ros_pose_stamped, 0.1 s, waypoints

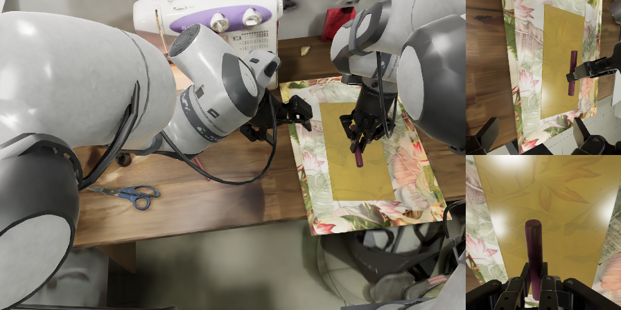R 437 -324 53, -37 15 -91, -9 -99 -13, 16. L 425 -143 162, -6 -57 -82, -3 -82 57, 88. Camera 2 5 873, 48 -2 -88, -9 -99 -3
right_pose: {position: {x: 0.4369, y: -0.3241, z: 0.0531}, orientation: {x: -0.978, y: 0.030, z: 0.193, w: 0.073}}
right_gripper: {position: 0.0162}
left_pose: {position: {x: 0.4253, y: -0.1431, z: 0.1623}, orientation: {x: 0.954, y: -0.026, z: -0.024, w: 0.298}}
left_gripper: {position: 0.0880}

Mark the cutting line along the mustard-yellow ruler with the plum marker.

right_pose: {position: {x: 0.4340, y: -0.3377, z: 0.0353}, orientation: {x: -0.980, y: 0.039, z: 0.195, w: 0.015}}
right_gripper: {position: 0.0001}
left_pose: {position: {x: 0.4275, y: -0.1411, z: 0.1705}, orientation: {x: 0.953, y: -0.019, z: -0.030, w: 0.301}}
left_gripper: {position: 0.0884}
